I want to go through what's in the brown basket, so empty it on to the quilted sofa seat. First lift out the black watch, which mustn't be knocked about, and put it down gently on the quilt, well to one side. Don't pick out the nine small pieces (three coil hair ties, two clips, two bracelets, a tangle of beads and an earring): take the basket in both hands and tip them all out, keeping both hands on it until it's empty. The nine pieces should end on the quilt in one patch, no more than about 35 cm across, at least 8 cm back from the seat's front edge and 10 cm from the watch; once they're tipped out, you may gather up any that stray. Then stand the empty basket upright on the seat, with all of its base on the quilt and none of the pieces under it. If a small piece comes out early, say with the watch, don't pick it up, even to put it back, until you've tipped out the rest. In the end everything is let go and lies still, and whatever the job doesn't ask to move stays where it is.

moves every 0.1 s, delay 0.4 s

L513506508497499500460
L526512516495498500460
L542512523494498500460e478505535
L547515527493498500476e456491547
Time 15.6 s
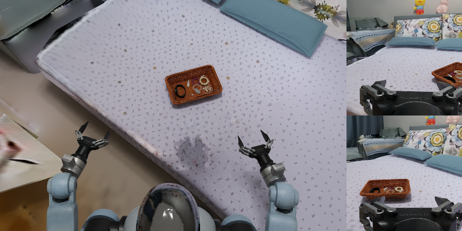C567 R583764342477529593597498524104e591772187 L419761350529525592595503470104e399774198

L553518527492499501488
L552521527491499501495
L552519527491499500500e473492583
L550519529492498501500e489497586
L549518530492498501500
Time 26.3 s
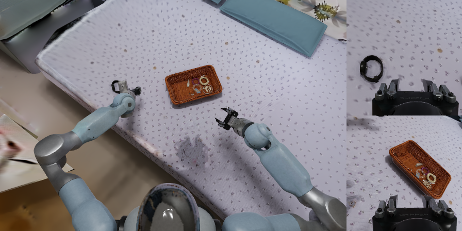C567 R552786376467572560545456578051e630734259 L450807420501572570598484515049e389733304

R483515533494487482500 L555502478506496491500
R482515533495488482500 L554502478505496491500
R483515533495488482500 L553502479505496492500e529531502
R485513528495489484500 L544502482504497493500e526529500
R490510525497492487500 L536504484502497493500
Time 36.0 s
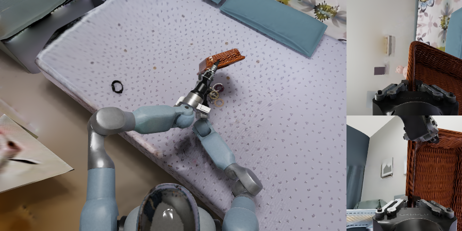C567 R537769428500455589600501501011e578783282 L552740416553483583513598512014e437709327

R503496503 L498497501
R503497502 L499498501
R503498502
R503498502
R503498502
R503498502
R503498502
R503498502
R503499502
R503499501
R503499501
R503499501
R503499501
R503499501
R502499501
R502499501
R498497506495499497490 L493494511495499497490
R494495511489498495490 L486490522489498495490
R487490512485495493490 L479483532485496492490
R482489512483493491490 L474482537483493490490
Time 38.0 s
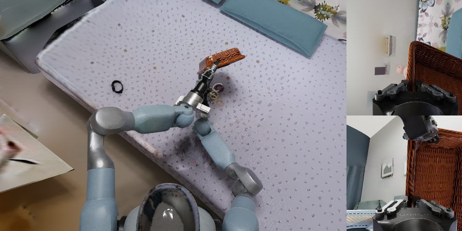C567 R537768428499455589600500501011e579782283 L551739416553482583514598512014e436708327

R481489509484492491490 L470485536483491490490e486499498
R479492507484491491490 L467489535483491490490e487502498
R476497505484489490490 L463496532483489488490
R476498503484488489490 L460499529484488488490
R475501501485488489490e506482515 L458505525484488488490
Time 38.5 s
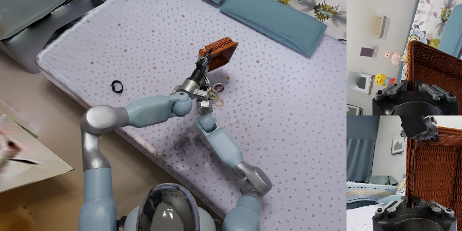C567 R531767435487484598599487511011e587776284 L541735431544501590527595486015e431705326

R474502500486488488490e502481518 L456508522485488488490
R474506497487488488490 L454513516486487487490
R474506495488487488490 L453515512487486487490
R476507491489485488490 L454518505488485487490e487506497
R478505489491484488490 L455516499489484487490e487504496
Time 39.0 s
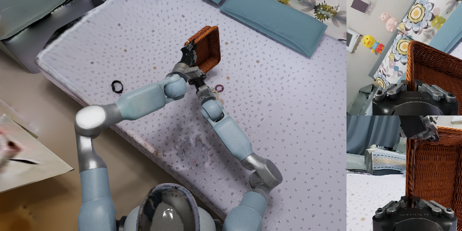C567 R518770436467519592589475537011e594765292 L521737445527522594550580467015e425707325

R481503487493483487490 L457515492491484487490
R482502486493483487490e505458520 L458516488492483487490
R484505483493483487490e503458518 L461520482492483487490e485512495
R486505482495483486490 L463520479493483486490e483508494
R487505481496483486490 L466520473494483487490
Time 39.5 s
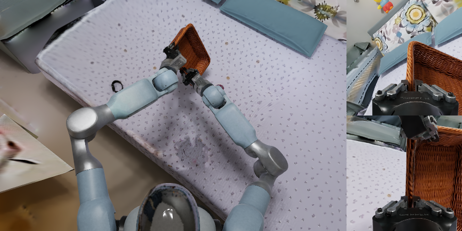C567 R507775431451547574568467566011e595750301 L498744446509537592577557470015e418711323

R487507479497482487490 L467522468495482487490
R490509478498482487490 L472525465496483486490
R492511477498482486490 L475528462497483485490e483514491
R490513477499483485490 L475532461498484484490e480514488
R488515478500484484490 L476534462499486484490
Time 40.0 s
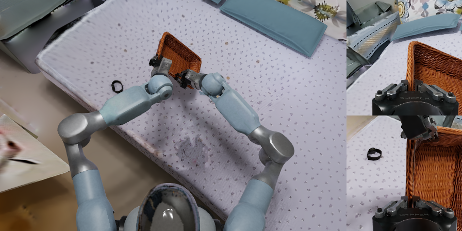C567 R499779420445567550534463586011e595733309 L478754434489548587594533494014e410719320

R487522479500486482490 L476543464499488483490
R486524481501488481490 L477547467499490482490
R486527483501490481490 L481552470500492481490
R489529485502491481490 L484553473501493481490
R491533486502492481490 L489557475501494482490
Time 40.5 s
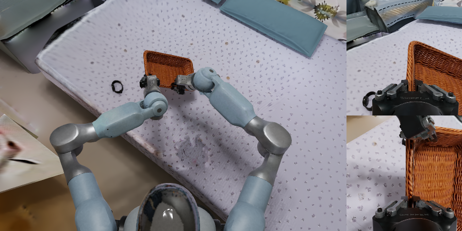C567 R495788408456583534497461592011e588722315 L464771415480555581598503522014e399730312

R493535487503493482490 L493558478502495482490
R495531491502495486490 L497549484502496486490e491531473
R496526493502496490490 L499540488501498490490e496528479
R498514497501497495490 L502522494500499494490
R496506498 L501508497
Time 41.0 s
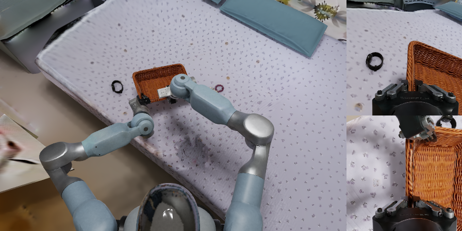C567 R491802401480593532472464589011e576717320 L456795404487557581590472534014e388742300

R497500501
R498500500 L502500501
R498500500 L502500501
R498500500 L502500501
R497500500
